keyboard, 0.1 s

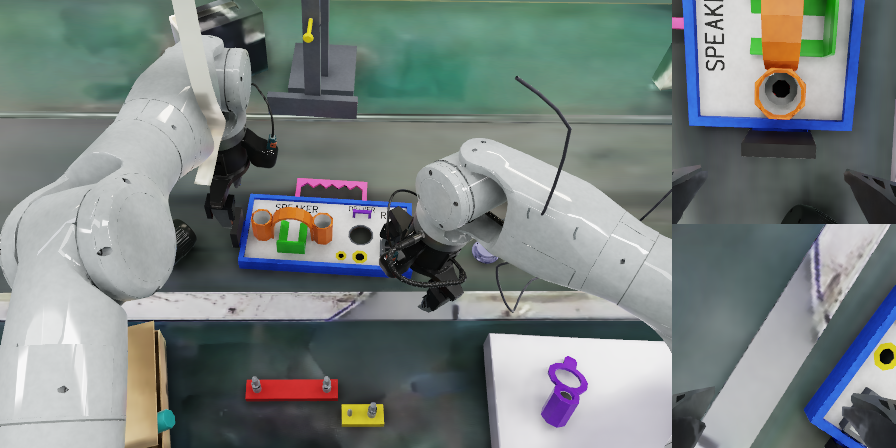R 121 770 451, -16 98 7, -52 -15 84, 78. L -154 757 583, 0 100 1, -7 1 -100, 78. Camera 855, 1 81 58, 100 -1 0

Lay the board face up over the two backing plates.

R> d9 r3 w22 k2 e7 j1
